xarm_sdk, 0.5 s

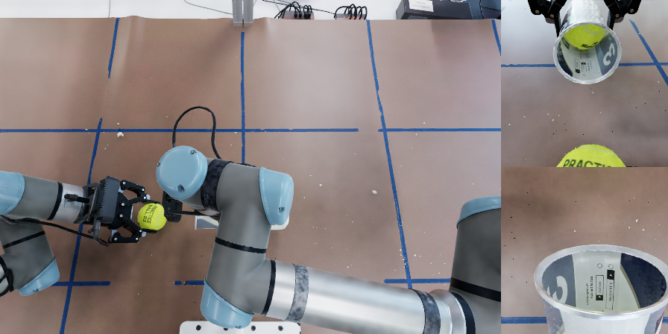R 347 2 72, -1 -24 -97, 100 -2 0, 75. L 351 201 36, -2 -71 -71, -100 2 0, 65. Camera 186 -20 807, 35 -1 -94, -2 -100 1
right.set_servo_cartesian([347.4, 2.2, 71.8, -179.9, 13.9, 89.0])
right.set_gripper_position(723)
left.set_servo_cartesian([350.7, 201.2, 36.1, 179.9, -45.1, -91.2])
left.set_gripper_position(631)

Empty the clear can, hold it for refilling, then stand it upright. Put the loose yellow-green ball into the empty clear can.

right.set_servo_cartesian([346.8, 8.5, 56.2, -180.0, 32.3, 88.9])
right.set_gripper_position(335)
left.set_servo_cartesian([350.6, 200.8, 36.7, 180.0, -45.1, -91.2])
left.set_gripper_position(245)
